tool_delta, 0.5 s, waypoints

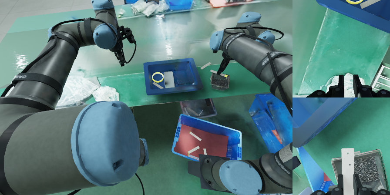R 427 654 500, -4 98 -17, 54 16 82, 18. L -180 535 502, 0 100 0, 46 0 -89, 17. Camera 797, -6 89 45, 100 7 0

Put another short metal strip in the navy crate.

R667374529511490429482 L500500500500500500501
